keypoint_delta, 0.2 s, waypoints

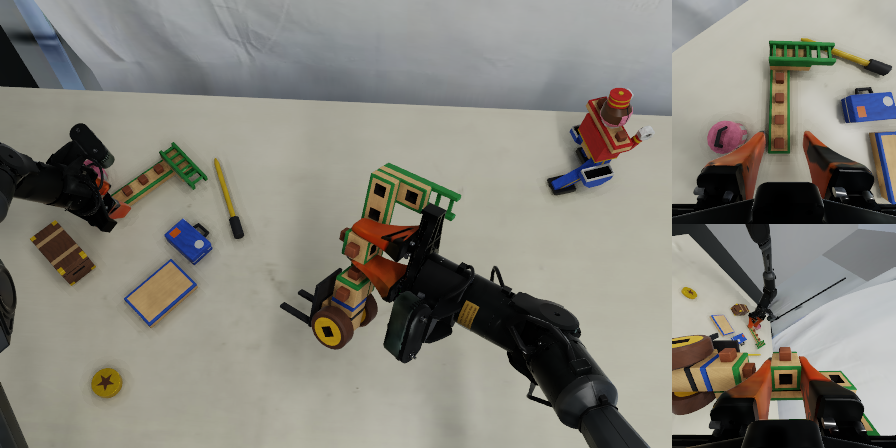R 30 687 328, -82 15 56, 18 -86 48, 31. L -367 952 537, 38 87 32, 66 -2 -75, 50. Camera 989, 0 89 46, 100 0 0

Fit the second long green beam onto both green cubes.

R500500500505473515494527485 L503508505494501510499498503
